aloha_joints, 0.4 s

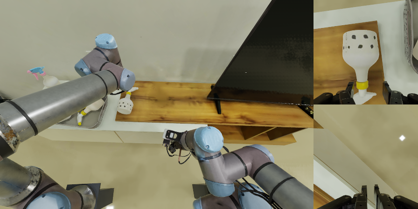R joints 104 -117 151 -140 -82 -25, 248 -112 522, 24 20 -95, -66 75 -1, 14. L joints 59 -75 99 -116 -90 -17, 564 172 580, 4 -2 -100, 22 98 -1, 52. Camera 75 1 1177, 53 -4 -85, -4 -100 2
[1.036, -1.313, 1.735, -2.025, -1.564, -0.301, 0.60, 1.817, -2.041, 2.644, -2.447, -1.436, -0.439, 0.17]

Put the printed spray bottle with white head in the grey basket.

[1.008, -1.300, 1.717, -2.017, -1.559, -0.390, 0.59, 1.817, -2.041, 2.644, -2.447, -1.436, -0.439, 0.16]
